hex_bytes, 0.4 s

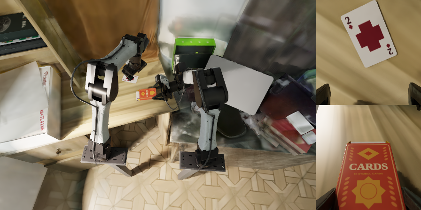R -12 801 486, -91 41 -10, -10 4 99, 62. L -121 765 583, -15 98 11, 61 0 79, 77. Camera 848, 1 89 46, 100 -1 0

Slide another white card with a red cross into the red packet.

80080080080080080097884186880988B8235F1354
